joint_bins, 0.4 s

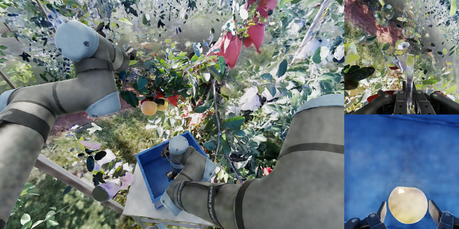R joints -34 -113 -128 -30 90 13, 365 59 953, 0 0 -100, 68 -74 0, 76. L joints -69 -76 -109 -35 75 -41, 589 265 1457, 78 3 -62, 52 -59 62, 10. Camera 66 30 1755, 67 10 -73, 11 -99 -4

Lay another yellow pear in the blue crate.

128 131 129 124 128 128 223 128 128 128 128 128 128 0
